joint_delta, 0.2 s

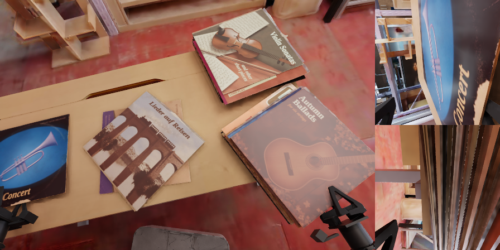R joints 32 -39 -7 77 72 34 -41, 378 -487 13, 88 46 -10, 9 4 99, 90. L joints -59 34 11 -112 -44 19 -15, 265 495 57, 88 29 -37, -35 -10 -93, 89. Camera 280 -152 725, 37 14 -92, 11 -99 -10

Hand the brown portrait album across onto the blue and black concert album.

R504500504493505497509499 L496466530476473483592501
